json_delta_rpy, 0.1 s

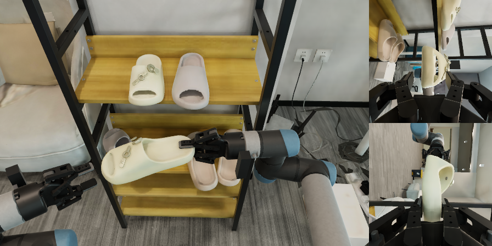R 623 11 806, -10 100 0, -1 0 100, 26. L 517 245 821, 58 -81 -11, 4 -11 99, 56. Camera 151 -9 1401, 69 3 -72, 4 -100 -1

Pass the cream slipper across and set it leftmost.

{"right": {"position": {"x": 0.1, "y": 0.5, "z": -0.8}, "rotation": {"roll": 0.0, "pitch": 0.0, "yaw": 0.3}, "grip": 0.00}, "left": {"position": {"x": 0.2, "y": -0.4, "z": -0.6}, "rotation": {"roll": 0.0, "pitch": 0.0, "yaw": -0.4}}}
